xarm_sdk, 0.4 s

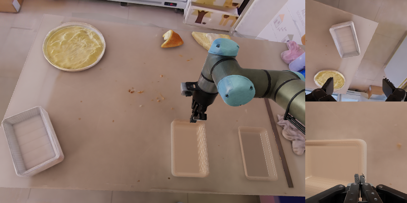R 420 -265 75, -33 10 -94, 90 -26 -34, 3. L 375 368 426, 48 1 -87, -2 100 0, 87. Camera 246 36 750, 37 -22 -90, -25 -96 13
right.set_servo_cartesian([420.3, -265.3, 75.1, -159.9, -0.4, 73.5])
right.set_gripper_position(32)
left.set_servo_cartesian([375.1, 367.6, 426.2, -179.9, 29.0, -179.0])
left.set_gripper_position(844)

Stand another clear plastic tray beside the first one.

right.set_servo_cartesian([420.8, -265.5, 105.9, -160.0, -0.4, 73.5])
right.set_gripper_position(0)
